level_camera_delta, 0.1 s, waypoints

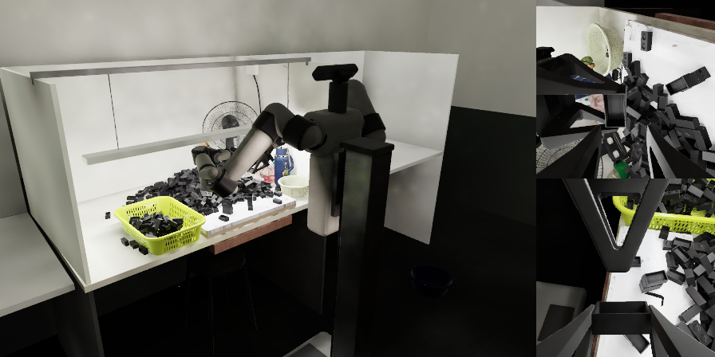R -70 555 1641, -53 62 -58, -74 -2 67, 41. L -102 538 1603, 53 60 60, -41 80 -44, 35. Camera 753, 0 34 94, 100 0 0

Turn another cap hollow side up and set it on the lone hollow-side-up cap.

R498503496500500499494 L500499500499499500501
